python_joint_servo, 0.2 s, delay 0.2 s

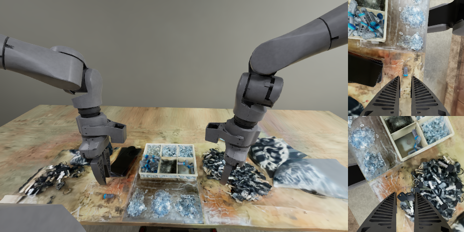R joints 46 -41 -139 -130 120 -55 -14, 89 -157 91, 1 2 -100, 89 -46 0, 46. L joints -50 61 149 -129 -42 50 -59, 72 274 94, -23 -1 -97, -97 -5 23, 28. Base. Camera -225 23 552, 84 1 -54, 1 -100 0
right.servo_j([0.811, -0.715, -2.421, -2.270, 2.100, -0.965, -0.252])
right.gripper.move(0.046)
left.servo_j([-0.869, 1.061, 2.598, -2.249, -0.731, 0.879, -1.026])
left.gripper.move(0.028)
base.move(0.000, 0.000, 0.000)

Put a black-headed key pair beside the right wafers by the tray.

right.servo_j([0.713, -0.607, -2.257, -2.271, 1.895, -1.019, -0.088])
right.gripper.move(0.042)
left.gripper.move(0.030)
